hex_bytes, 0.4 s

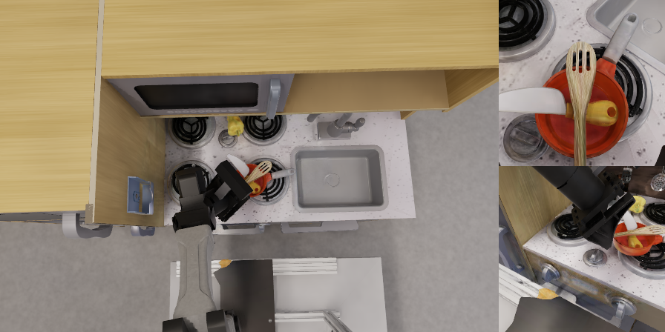R -49 948 92, 51 75 41, 65 -3 -76, 44. Camera 995, 0 98 18, 100 0 0

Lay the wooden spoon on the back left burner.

7FC805802800800800650
